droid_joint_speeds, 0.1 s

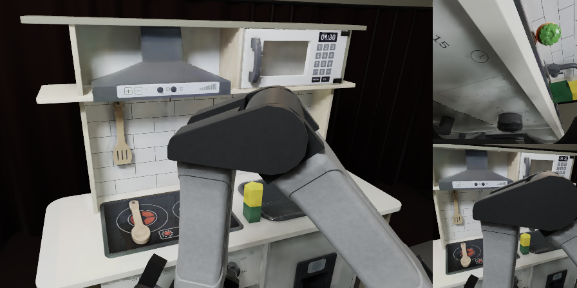R joints 58 133 45 12 74 7, 274 130 -63, 85 -46 -27, 4 -45 89, 56. Camera -153 330 412, 86 -34 -37, -36 -93 3

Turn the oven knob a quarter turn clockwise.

[-0.02, -0.02, 0.04, -0.14, -0.03, 0.08, 0.24]
